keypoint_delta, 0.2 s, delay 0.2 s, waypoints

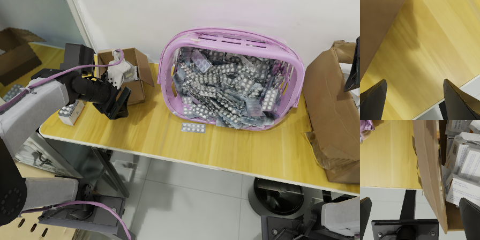R 421 403 348, 8 88 47, 99 0 -15, 87. L -188 591 430, 48 77 42, 69 -3 -72, 57. Camera 716, 0 84 54, 100 0 0

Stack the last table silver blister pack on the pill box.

R500500500500500500500500500 L560511501514489470545491483
